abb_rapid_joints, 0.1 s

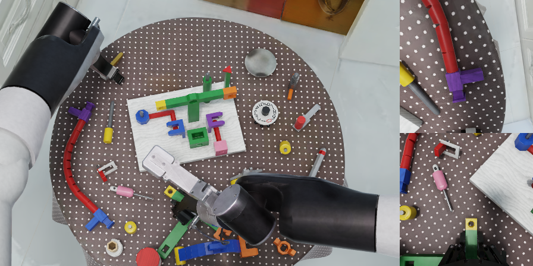R joints 70 31 -106 -106 90 34 -30, 343 44 19, 26 43 -87, 85 -53 0, 18. L joints -80 10 129 -20 87 -47 30, 603 222 14, 16 -10 -98, 48 88 -1, 16. Camera 123 -6 1075, 32 2 -95, 6 -100 0
T_ROB_R: MoveAbsJ [70.2,30.7,-106.5,-105.6,90.4,34.1,-29.6], vmax, fine, tool0;
T_ROB_R: g_MoveTo 17.8;
T_ROB_L: MoveAbsJ [-79.6,9.5,128.8,-19.9,87.4,-47.4,30.2], vmax, fine, tool0;
T_ROB_L: g_MoveTo 15.9;

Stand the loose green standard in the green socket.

T_ROB_R: MoveAbsJ [70.1,30.6,-106.7,-105.3,90.2,34.2,-28.8], vmax, fine, tool0;
T_ROB_R: g_MoveTo 0.0;
T_ROB_L: g_MoveTo 0.0;
